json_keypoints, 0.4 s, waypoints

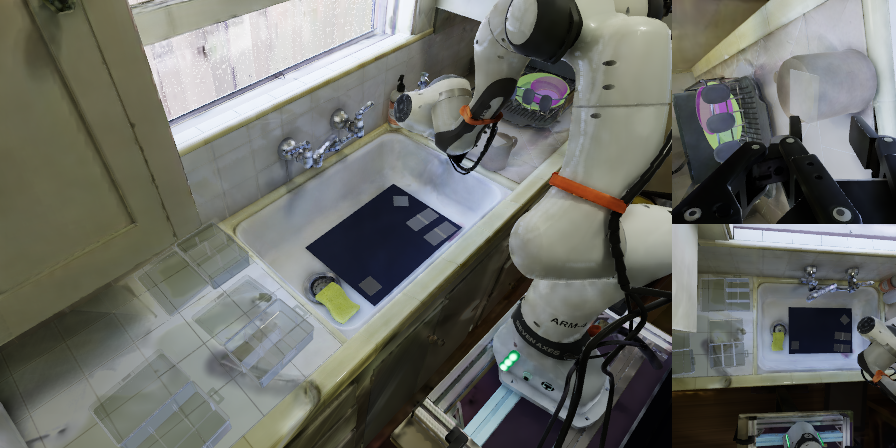R 451 -438 138, -19 -83 -52, 12 51 -85, 41. Camera -49 565 868, 51 -46 -73, -67 -74 0
{"arm": {"points": [473.9, -338.1, 200.9, 447.3, -453.2, 163.8, 454.3, -422.2, 112.2]}}

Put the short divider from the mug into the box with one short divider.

{"arm": {"points": [475.5, -331.0, 152.2, 449.0, -451.3, 139.9, 453.4, -430.9, 82.5]}}
